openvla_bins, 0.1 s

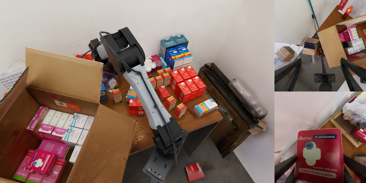R -143 -125 994, 9 12 99, 94 33 -13, 82. L -395 271 229, -37 33 87, 51 -70 49, 98. Camera 831, -1 -58 -81

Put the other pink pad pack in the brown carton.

126 119 120 131 126 129 201 128 128 128 128 128 128 255
